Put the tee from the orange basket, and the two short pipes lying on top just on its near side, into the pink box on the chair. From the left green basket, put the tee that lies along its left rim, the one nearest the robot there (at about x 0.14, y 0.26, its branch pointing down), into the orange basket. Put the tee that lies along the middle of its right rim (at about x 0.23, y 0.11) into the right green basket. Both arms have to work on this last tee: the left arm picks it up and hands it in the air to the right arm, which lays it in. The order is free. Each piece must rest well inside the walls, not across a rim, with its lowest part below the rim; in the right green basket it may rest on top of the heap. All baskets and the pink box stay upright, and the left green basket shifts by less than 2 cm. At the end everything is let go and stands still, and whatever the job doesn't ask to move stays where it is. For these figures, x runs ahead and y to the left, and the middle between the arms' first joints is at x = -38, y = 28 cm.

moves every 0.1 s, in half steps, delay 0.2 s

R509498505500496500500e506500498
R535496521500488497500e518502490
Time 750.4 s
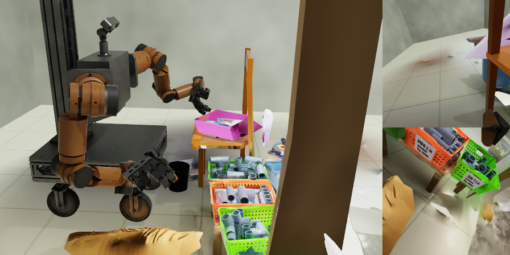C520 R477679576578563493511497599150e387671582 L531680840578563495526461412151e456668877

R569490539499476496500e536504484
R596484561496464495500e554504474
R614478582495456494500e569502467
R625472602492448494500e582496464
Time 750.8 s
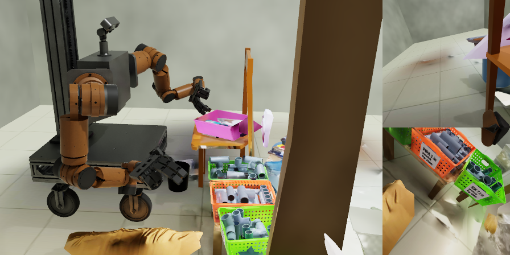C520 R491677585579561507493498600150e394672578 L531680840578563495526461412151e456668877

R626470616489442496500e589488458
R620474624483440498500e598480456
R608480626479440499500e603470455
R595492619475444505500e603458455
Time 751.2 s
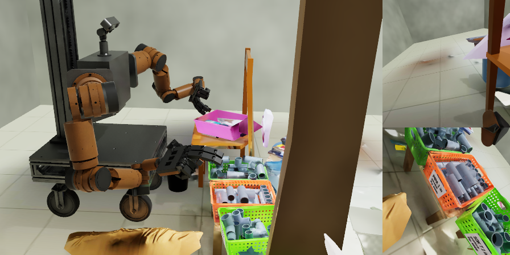C520 R519672611570561536450506587150e412669570 L531680840578563495526461412151e456668877

R582506603471448508500e598448456
R572520581469452513500e591440454
R565532550467458517500e581432454
R559540519466466518500e570428456
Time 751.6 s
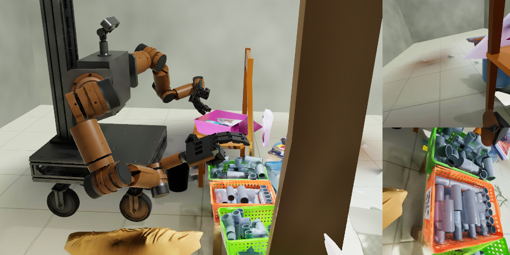C520 R538674635547575547419515556150e433658560 L531680840578563495526461412151e456668877

R554544487465476521500e557426459
R548542461468484521500e546428462
R541538443474488522500e535430464
R536534434477494522500e524438470
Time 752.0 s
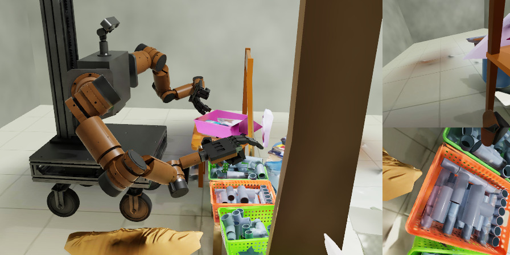C520 R549685634523591534407511534150e446643551 L531680840578563495526461412151e456668877

R530524429478500518500e515448475
R522516438484500515500e511458478
R515510452490502510500e506468485
R509504470494502505500e504482492
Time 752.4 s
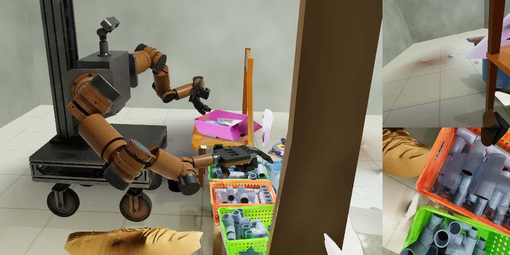C520 R555692620507598520405501530150e451632545 L531680840578563495526461412151e456668877

R502502490e500494497
hold
hold
hold
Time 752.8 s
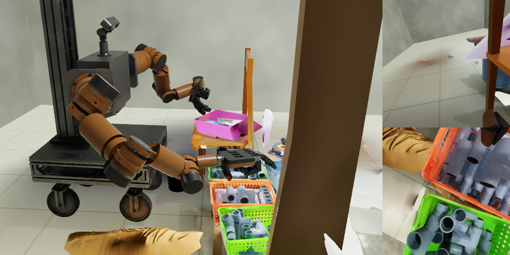C520 R556692616505598517405500531150e451629544 L531680840578563495526461412151e456668877

hold
R502512499500500500468 L500500500500500500460
R502524496500500500468 L500500500500500500460
R502526496 L500500500500500500460e483492527
R500516497 L500500500500500500460e478488536
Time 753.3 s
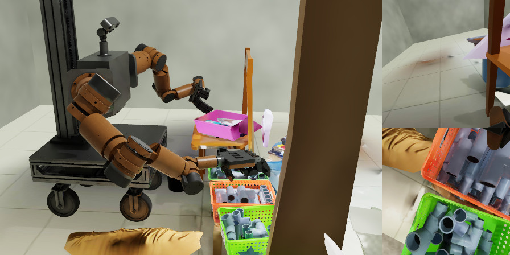C520 R556695616505598517405500531118e452630544 L531680840578562495526461412111e456668877

R500514497500500500461 L496504501501500502491
R500518497501500502461 L500500500500500500491
R500518497 Le481484536
R503516497 Le474480547
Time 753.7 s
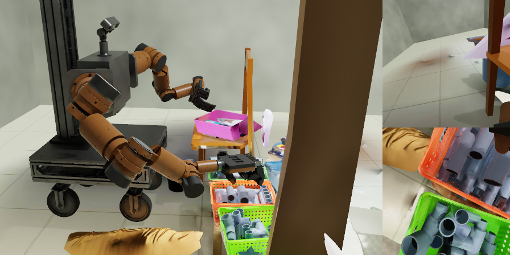C520 R556698615505598518405499531079e452631546 L531680840578562496526461412062e453667881

R502514499 L496504501
R500512497
R500512497
R502512499 Le482482535
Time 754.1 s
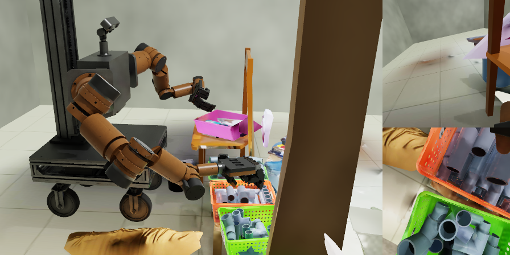C520 R557701615505598518405499531080e453632547 L531680840578562496526461412062e451665885

R500510500 Le482482535
R500508500502500499483 L497504500
R502508499502500499483
R500508497
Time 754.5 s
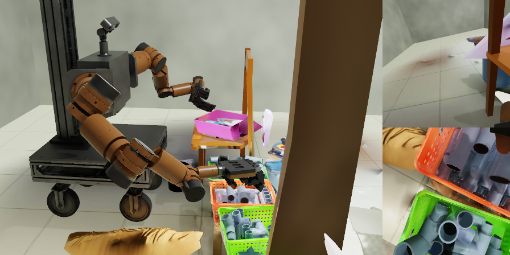C520 R557703615505598518405499531064e453633548 L531680840578562495526461412062e450664888

R499506498
R500506500 Le491490518
R500506500 Le493490516
R500504500
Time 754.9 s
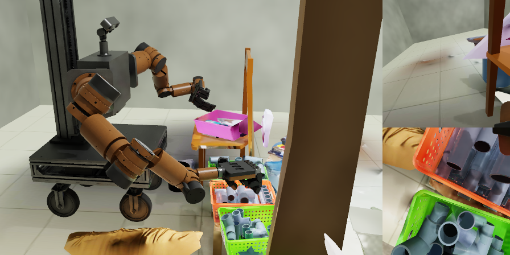C520 R557705614505598518405499531063e453634548 L531680840578562496526461412062e449663889

R502504499
R502504499
R500504500
R500504500
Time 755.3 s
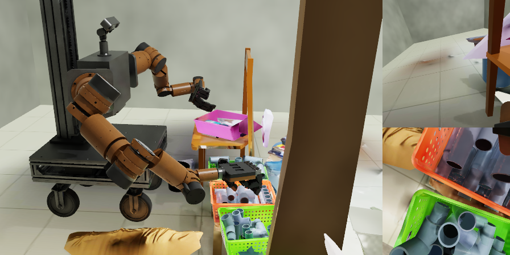C520 R557706614505598518405499531063e453634549 L531680840578563496526461412062e449662890

R500506500
R500506500
R500504500 Le496494511
R500504497 Le496492511
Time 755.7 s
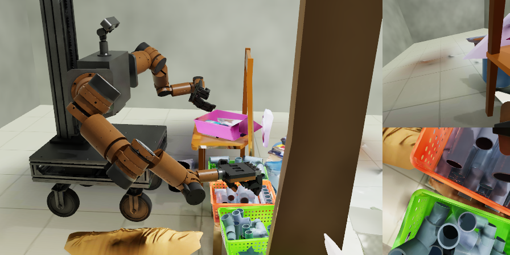C520 R557707614505598518405499531063e453634549 L531680840578563496526461412062e449662891

R500504497
hold
hold
hold
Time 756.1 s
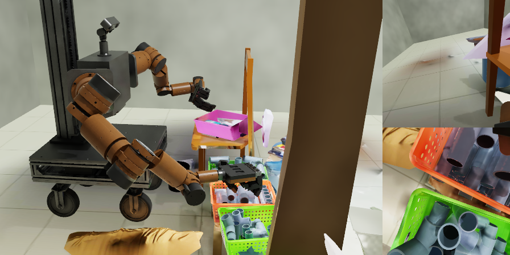C520 R557708614505598518405499531063e453635550 L531680840578563495526461412062e448661892

hold
hold
hold
R501512502
